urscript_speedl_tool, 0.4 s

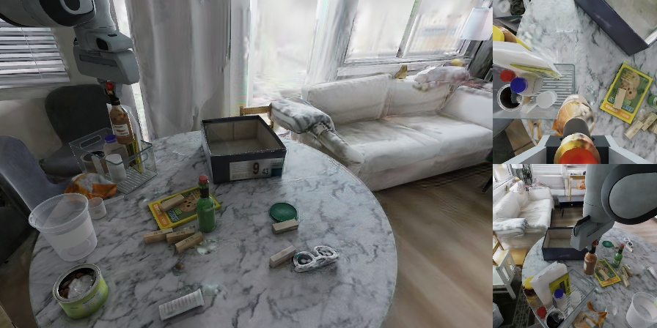R -353 232 676, 2 100 0, 88 -2 -48, 21. Camera 568, 2 56 83, 100 -3 0

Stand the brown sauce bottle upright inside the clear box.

speedl(in_tool([0.031, -0.038, 0.098, 0.00, 0.00, 0.00]), a=5)
rq_move(203)
